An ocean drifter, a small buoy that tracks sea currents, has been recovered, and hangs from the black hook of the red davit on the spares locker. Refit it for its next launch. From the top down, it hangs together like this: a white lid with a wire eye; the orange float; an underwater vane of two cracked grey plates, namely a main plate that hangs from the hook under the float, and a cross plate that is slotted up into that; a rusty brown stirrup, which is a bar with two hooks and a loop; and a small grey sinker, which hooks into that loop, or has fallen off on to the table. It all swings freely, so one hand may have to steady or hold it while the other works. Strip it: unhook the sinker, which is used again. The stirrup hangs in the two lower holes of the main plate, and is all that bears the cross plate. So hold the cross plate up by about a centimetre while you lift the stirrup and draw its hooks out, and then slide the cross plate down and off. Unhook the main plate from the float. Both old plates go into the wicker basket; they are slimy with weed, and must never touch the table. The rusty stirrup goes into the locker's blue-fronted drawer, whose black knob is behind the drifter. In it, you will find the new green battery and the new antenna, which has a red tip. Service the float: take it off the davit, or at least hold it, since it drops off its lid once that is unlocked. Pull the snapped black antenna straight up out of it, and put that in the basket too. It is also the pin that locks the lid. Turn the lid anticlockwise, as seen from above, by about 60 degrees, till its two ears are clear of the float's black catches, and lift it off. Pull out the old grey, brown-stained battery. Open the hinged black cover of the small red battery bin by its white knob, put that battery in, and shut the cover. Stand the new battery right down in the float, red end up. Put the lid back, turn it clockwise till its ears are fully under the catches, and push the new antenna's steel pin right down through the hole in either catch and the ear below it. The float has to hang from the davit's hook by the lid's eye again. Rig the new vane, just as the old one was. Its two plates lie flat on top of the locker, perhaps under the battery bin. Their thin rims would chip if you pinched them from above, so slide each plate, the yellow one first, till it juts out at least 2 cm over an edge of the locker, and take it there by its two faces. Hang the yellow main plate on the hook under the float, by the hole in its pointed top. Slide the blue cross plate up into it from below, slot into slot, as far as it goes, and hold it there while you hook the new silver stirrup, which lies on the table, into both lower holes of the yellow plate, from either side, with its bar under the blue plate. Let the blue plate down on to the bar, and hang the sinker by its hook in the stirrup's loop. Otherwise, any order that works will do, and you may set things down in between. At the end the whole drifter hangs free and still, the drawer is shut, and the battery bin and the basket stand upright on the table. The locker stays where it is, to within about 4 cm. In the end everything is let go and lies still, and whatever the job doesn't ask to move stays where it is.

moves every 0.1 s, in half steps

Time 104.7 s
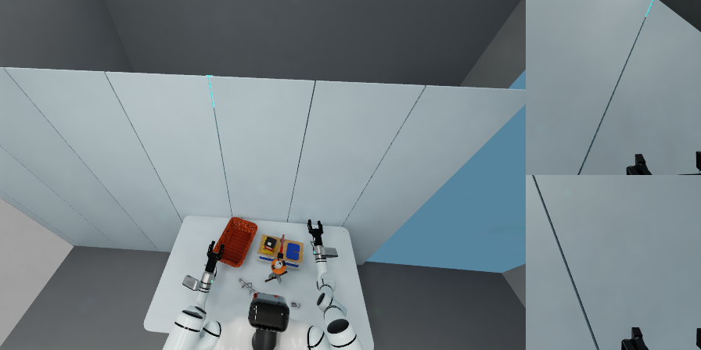C547 R584772408496480598591540511062e574747295 L449767372526457587581460456062e439755284

L498502500e500500500
L497504505499500506500e498500500
L491508509498500512500e496500499
L486512514497498517500e493500497
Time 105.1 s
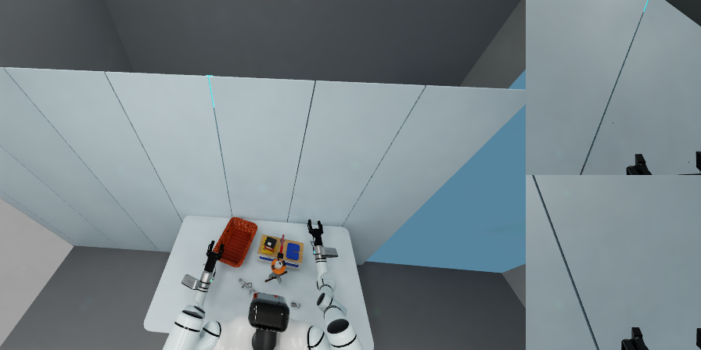C547 R584772408496480598591540511062e574747295 L448769373528460587583464456062e438754285

L482516517496498523500e493500495
L477516520496498527500e489500494
L472516525497496531500e485498494
L468512529497496535500e483498493
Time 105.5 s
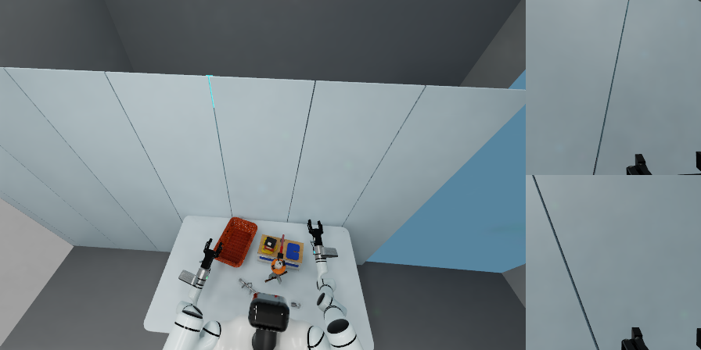C547 R584772408496480598591540511062e574747295 L444772377535468588589481458062e434754284

L467508532498496539500e484498488
L467502532500496538500e478496489
L471498533500498538500e473494494
L477490536502500540500e471492494
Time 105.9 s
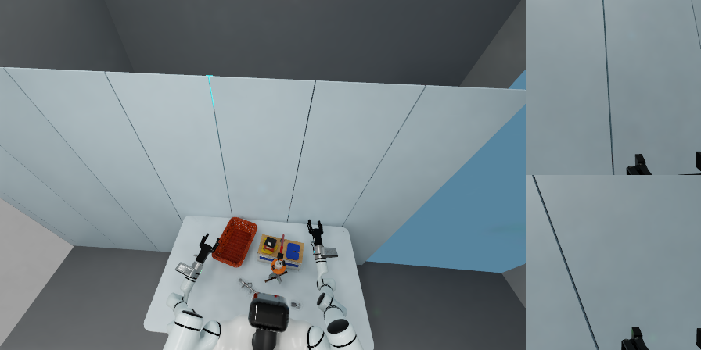C547 R584772408496480598591540511062e574747295 L440772384541479589591506459062e430753283

L486484537506500540500e467490495
L495480535506502536500e467488495
L507476533505504534500e467488493
L523476529507506531500e467486493
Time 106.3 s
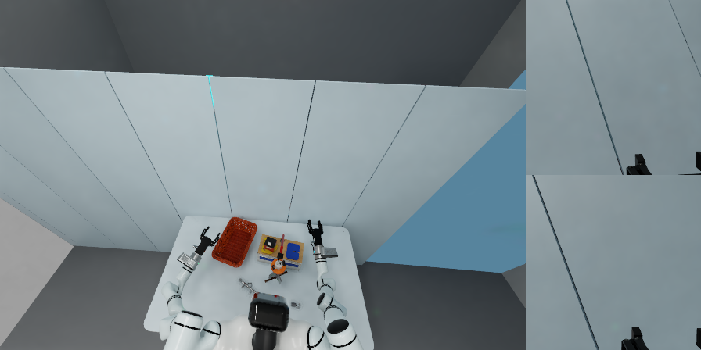C547 R584772408496480598591540511062e574747295 L442768391549486586585531457062e424751281

L536480523506508525500e467486493
L547486515503510522500e467484493
L557494505501512520500e468484491
L568506495496514515500e468484489
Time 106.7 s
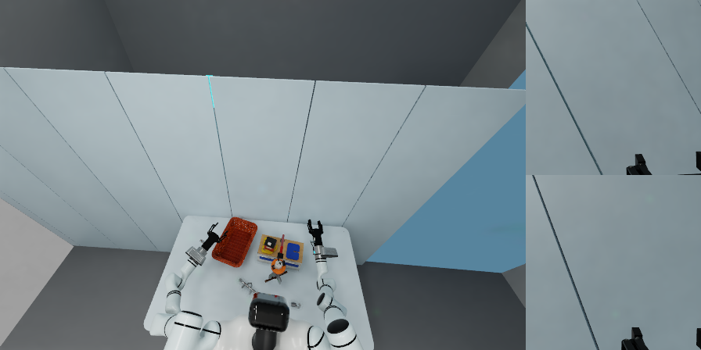C547 R584772408496480598591540511062e574747295 L454766393558493581575544451062e418748280

L576518482492514511500e468482489
L580530469489514510500e468482487
L580542457485514506500e470482487
L578554445481514505500e472482488
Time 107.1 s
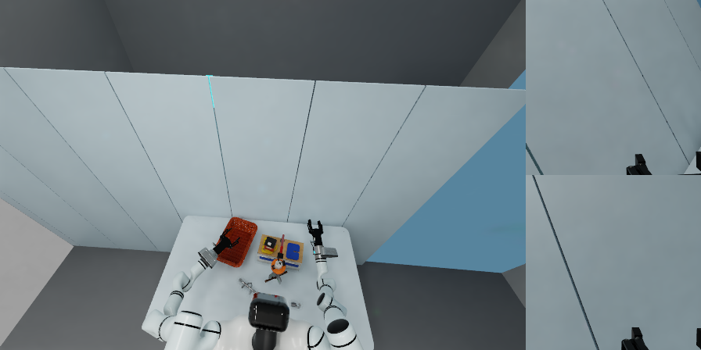C547 R584772408496480598591540511062e574747295 L470771388566502575567544440062e412745278

L577562433477514506500e472480488
L571570422472514504500e474480488
L563574411470514503500e476480490
L555578402468512503500e478482489
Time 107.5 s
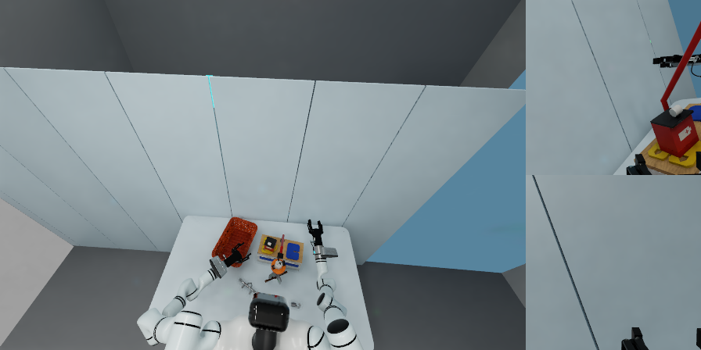C547 R584772408496480598591540511062e574747295 L488787369575519564557531424062e407740276

L549574397466510505500e478482487
L540570392466510505500e480482489
L531566392468510505500e482484491
L524560397470508505500e487486492
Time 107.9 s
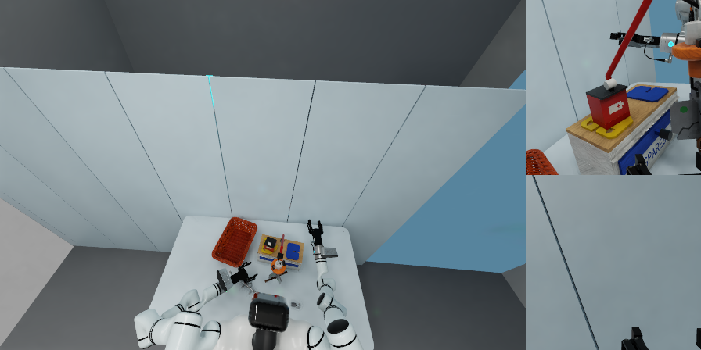C547 R584772408496480598591540511062e574747295 L497801346578535552550514415062e403737274

L520550406472508504500e489488494
L513540417476506504500e489488494
L507530432483506505500e491490495
L506522450484502502500e493494497
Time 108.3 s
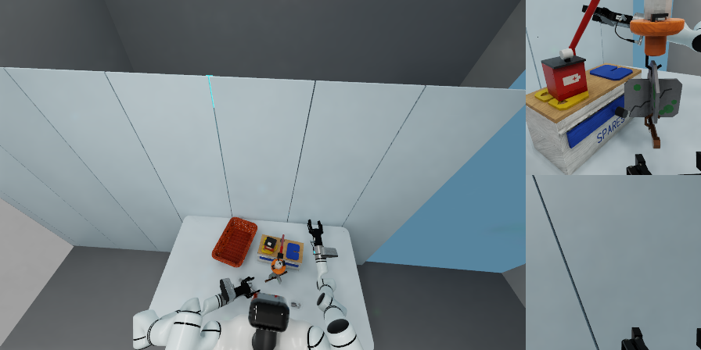C547 R584772408496480598591540511062e574747295 L500808330579544542546502411062e402735273

L502514471492502501500e496496499
L500506488e498498498
L498502498
hold
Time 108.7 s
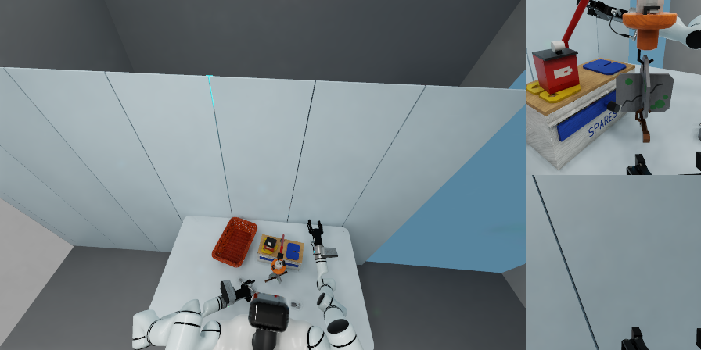C547 R584772408496480598591540511062e574747295 L501809328580545540545500411062e401735273

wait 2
R500498500e500500500
R502494502501500494500e504500499
R505492503501500484500e508498501
R513484506502500477500e514496502
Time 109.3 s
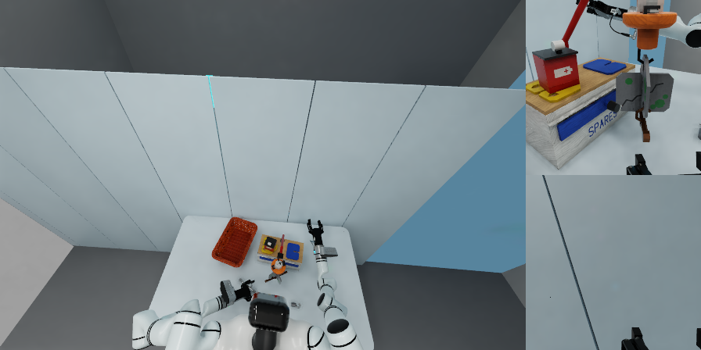C547 R584771408495480598593533512062e575747295 L500810328580545540545500411062e401735273

R519474507506500471500e516496501
R520466509506500463500e516496499
R516462512507500456500e518498497
R516458510508500450500e519498495
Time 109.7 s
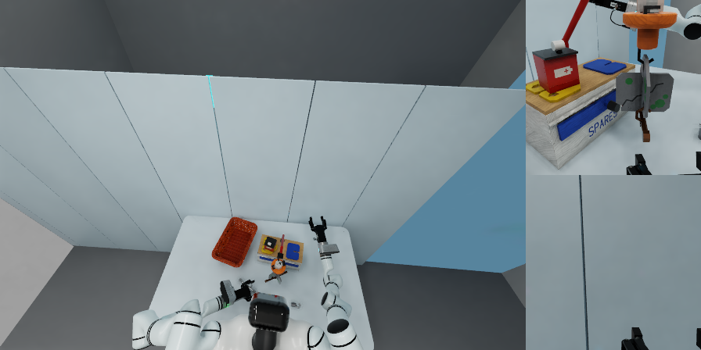C547 R586765410488478597599505513062e579746295 L500810328580545540545500411062e401735273

R520458509510502446500e525496494
R518454509511502440500e530492495
R514450510512500437500e532492495
R511450506514500433500e536488496
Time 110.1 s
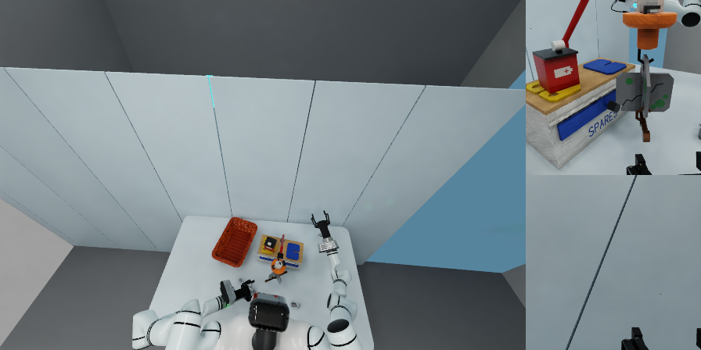C547 R588756412478478595591461512062e585744295 L500810328580545540545500411062e401735273

R503452506515498431500e538486496
R496454503519498426500e538484496
R490456502520496424500e540482496
R484460499520494424500e539482492
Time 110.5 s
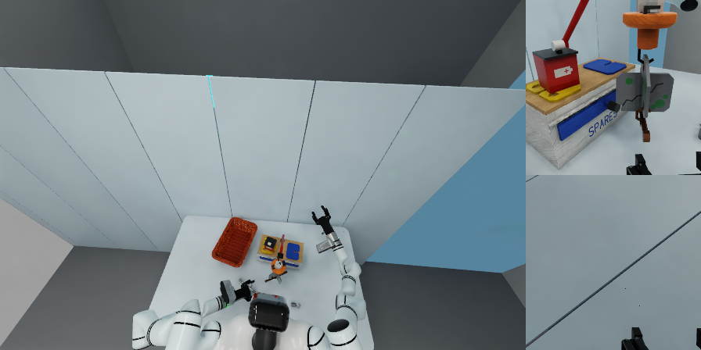C547 R584748413464481591557418506062e592741294 L500810328580545540545500411062e401735273

R479468493522494422500e541482489
R470478489524490419500e543480487
R465490483524488421500e543478487
R462498478524486423500e542476485
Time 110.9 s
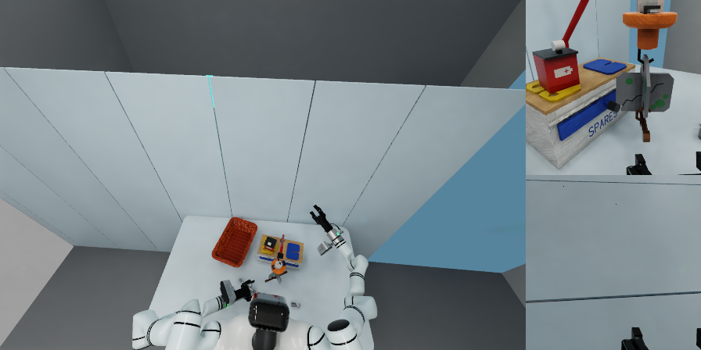C547 R576745410448492585503400492062e600737292 L500810328580545540545500411062e401735273

R457512470524484423500e542476483
R458522464525480425500e540472484
R457534458525476427500e540470486
R458544450525474429500e538468484
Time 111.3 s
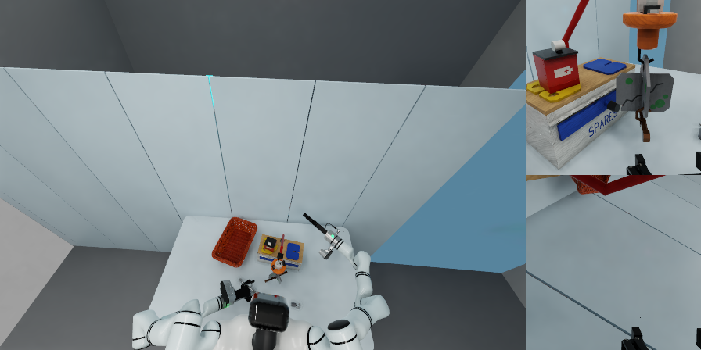C547 R565752402435509576454416470062e608731289 L500810328580545540545500411062e401735273

R462554441524472433500e538468482
R467564432523470438500e535466480
R474572425521468440500e533466481
R479574416518466445500e531464481
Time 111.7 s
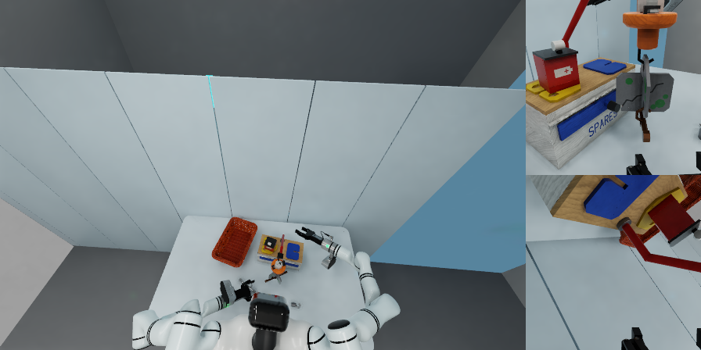C547 R558767387427529562433450445062e614725286 L500810328580545540545500411062e401735273

R486578409516466449500e531464481
R491580404515464453500e527464481
R498578397512464458500e525464482
R504572394510464462500e523464482
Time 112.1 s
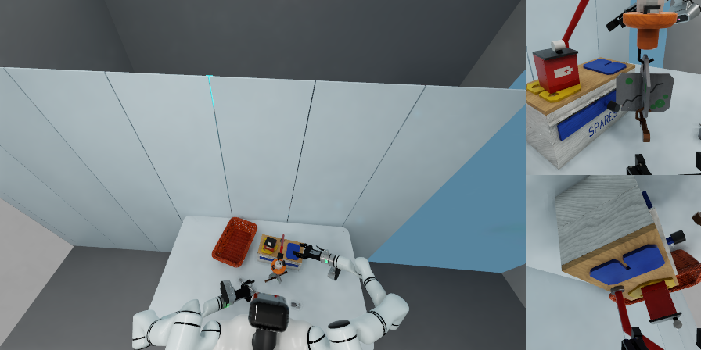C547 R555783366425548546439480423062e619718282 L500810328580545540545500411062e401735273

R509570389509464466500e522466482
R513564389507466470500e518466483
R515558388504468475500e518466483
R517550390503470479500e514468486
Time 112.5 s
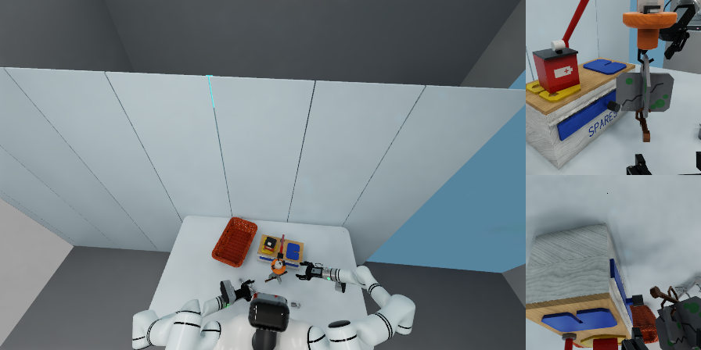C547 R557797343427561530458495409062e623711279 L500810328580545540545500411062e401735273

R520542394503470481500e512470486
R520536398501474484500e512472486
R519530404500476488500e510474486
R516524410498480490500e508478489
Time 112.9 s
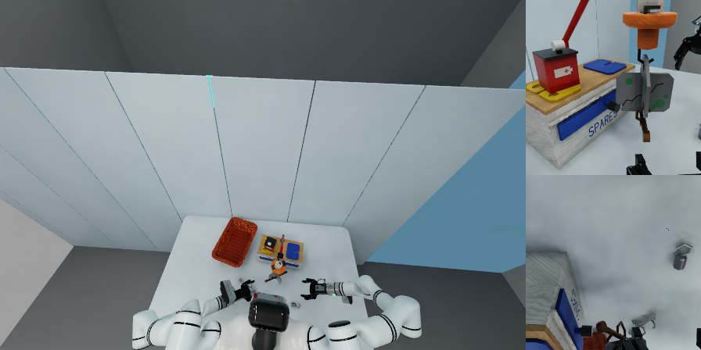C547 R561804322429568517477500403062e625706277 L500810328580545540545500411062e401735273

R514518421499482492500e507478491
R513512431499484494500e505482491
R513508443499488494500e505484493
R509506454497490496500e503488493
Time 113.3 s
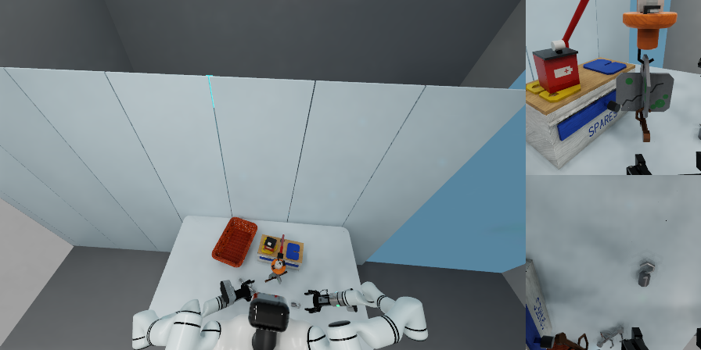C547 R563807309431571509488500401062e626703275 L500810328580545540545500411062e401735273

R505504467498494498500e501492496
R503502479e502494498
R500500490e502496498
hold
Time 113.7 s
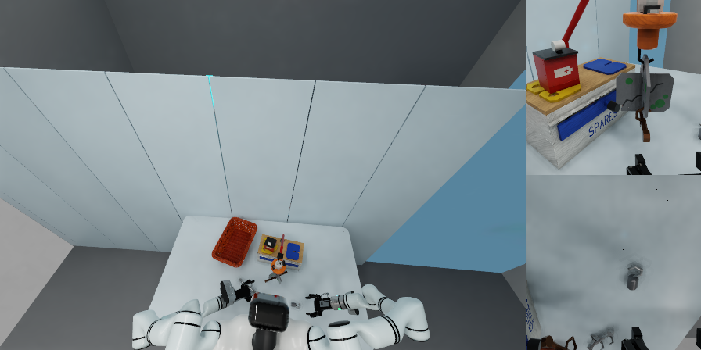C547 R564808306431572507490500401062e626702275 L500810328580545540545500411062e401735273

hold
hold
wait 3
R489528508500498500474
R480554515500498500474
